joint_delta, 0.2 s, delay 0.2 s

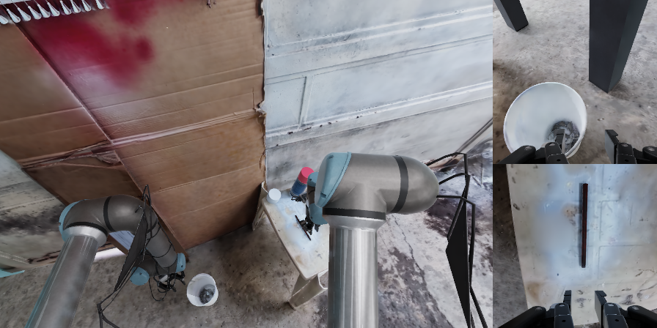R joints 89 -22 95 -146 -96 149, 526 -205 559, -29 -10 -95, 51 -86 -7, 29. L joints 106 14 88 -162 -108 -20, 264 434 302, -38 -42 -82, -67 74 -7, 49. Camera 121 -12 1663, 56 11 -82, 11 -99 -6

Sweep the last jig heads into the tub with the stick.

done
